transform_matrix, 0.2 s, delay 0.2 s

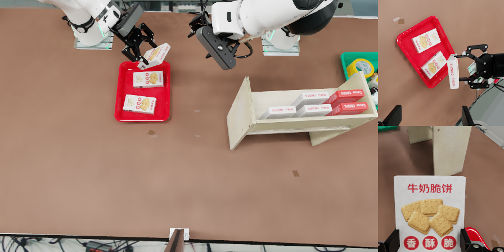R 329 -127 297, 30 65 -70, 91 -41 2, 75. L 407 47 464, -27 -52 -81, -44 -68 58, 80. Camera 866 21 1045, -32 0 -95, -2 100 1
right matrix: 0.273 0.913 0.304 0.329 0.642 -0.408 0.649 -0.127 0.716 0.019 -0.697 0.297; gripper: 0.075
left matrix: 0.853 -0.445 -0.272 0.407 -0.519 -0.679 -0.519 0.047 0.046 0.585 -0.810 0.464; gripper: 0.080

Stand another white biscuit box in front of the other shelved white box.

right matrix: 0.280 0.896 0.343 0.345 0.578 -0.443 0.685 -0.104 0.766 0.007 -0.643 0.334
left matrix: 0.900 -0.331 -0.282 0.386 -0.435 -0.689 -0.580 -0.006 -0.002 0.645 -0.764 0.440
